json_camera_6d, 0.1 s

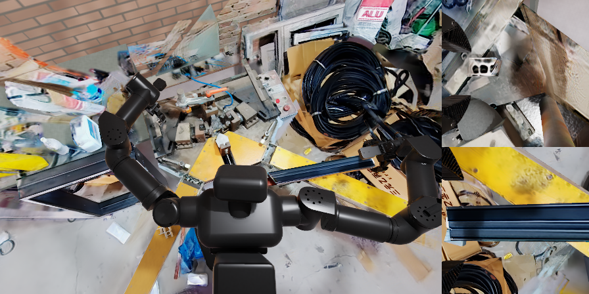R 726 59 1096, 10 29 95, -17 -94 30, 101. L -347 -167 1218, 2 30 95, 83 52 -19, 59. Camera 1241, -1 -31 -95
{"right": {"position": [0.726, 0.059, 1.096], "rotation": [-0.981, 0.189, 0.041, -0.168, -0.938, 0.304], "gripper": 0.101}, "left": {"position": [-0.347, -0.167, 1.218], "rotation": [0.553, -0.798, 0.240, 0.833, 0.521, -0.187], "gripper": 0.059}}

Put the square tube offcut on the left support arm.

{"right": {"position": [0.726, 0.059, 1.096], "rotation": [-0.981, 0.188, 0.041, -0.168, -0.938, 0.303], "gripper": 0.100}, "left": {"position": [-0.352, -0.179, 1.222], "rotation": [0.539, -0.803, 0.255, 0.842, 0.509, -0.178], "gripper": 0.059}}
